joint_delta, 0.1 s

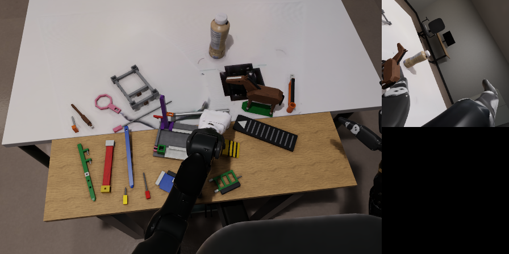R joints -7 -34 -16 -22 -14 0 -7, 426 -340 317, 85 53 -1, 25 -38 89, 100, tips 0 60 173, -2 170 174, -14 100 120, -32 100 119, -50 102 118. L joints -43 -13 -15 6 87 10 -66, 480 -65 82, -2 -28 -96, 97 -23 4, 74, tips -2 80 169, -8 164 174, 7 102 116, 26 106 115, 44 111 111. Camera 117 64 872, 44 -3 -90, -8 -100 0

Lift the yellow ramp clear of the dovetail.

L519495489512506502514498t500501500i500499500
